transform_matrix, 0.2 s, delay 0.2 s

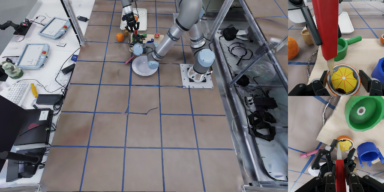R 522 55 145, -32 51 -80, -85 -53 0, 18. L 494 63 50, 1 -83 -55, -100 -1 0, 66. Camera 462 1122 1000, -2 -48 -88, -100 -1 3
right matrix: 0.426 -0.847 -0.319 0.522 -0.679 -0.532 0.506 0.055 -0.598 0.001 -0.801 0.145; gripper: 0.018
left matrix: 0.001 -1.000 0.005 0.494 -0.555 -0.005 -0.832 0.063 0.832 -0.002 -0.555 0.050; gripper: 0.066

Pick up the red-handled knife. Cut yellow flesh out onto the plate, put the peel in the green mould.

right matrix: 0.656 -0.561 -0.505 0.525 -0.447 -0.828 0.339 0.047 -0.608 0.003 -0.794 0.146; gripper: 0.000
left matrix: 0.002 -1.000 0.006 0.495 -0.554 -0.006 -0.832 0.063 0.832 -0.002 -0.554 0.050; gripper: 0.026
